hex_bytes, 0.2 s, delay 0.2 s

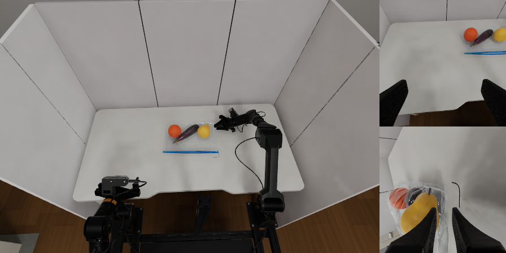R 175 1016 708, -79 61 12, 60 80 -7, 21. L -259 791 286, 3 54 84, 100 -2 -3, 100. Camera 1056, 0 82 57, 100 -1 0

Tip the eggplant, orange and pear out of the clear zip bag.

7FE7F880F8017FB809E2B800800800800800800000
